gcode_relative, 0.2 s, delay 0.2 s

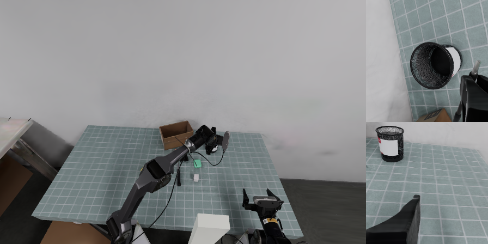R 178 -289 143, 95 0 -32, 4 -99 10, 100. L 417 -103 171, 44 -30 -85, -85 18 -50, 7. Camera -129 48 896, 69 3 -72, 6 -100 3

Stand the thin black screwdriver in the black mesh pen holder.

T2 G91 G1 X24.1 Y-3.4 Z23.4 A-14.7 B6.3 C12.3 S0.0
